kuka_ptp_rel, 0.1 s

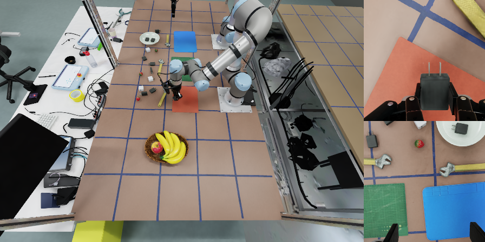R joints 94 -89 89 -92 -92 7, 502 -209 341, 4 -3 -100, -3 -100 3, 89. L joints -68 -97 -124 -50 90 -8, 462 419 79, 0 0 -100, 50 -86 0, 35. Camera 438 1133 1019, -2 -48 -88, -100 -1 3

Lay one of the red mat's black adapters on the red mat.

L: PTP_REL {A1 1.88, A2 2.53, A3 -3.16, A4 0.59, A5 0.06, A6 7.40}
L: GRIP(21.9)
